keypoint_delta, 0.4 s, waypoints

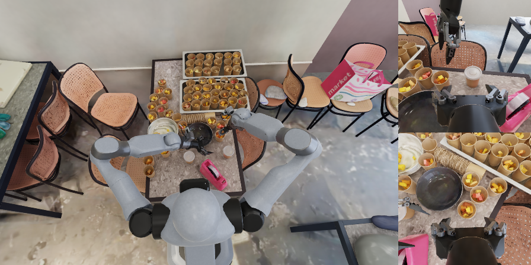R 156 1184 634, -18 95 25, 81 0 59, 89. L 68 1207 536, 77 62 16, 21 0 -98, 89. Camera 1356, -1 88 47, 100 1 0

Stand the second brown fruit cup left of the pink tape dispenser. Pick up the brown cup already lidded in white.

R500500500496499498503500503 L366540452510503540465501535
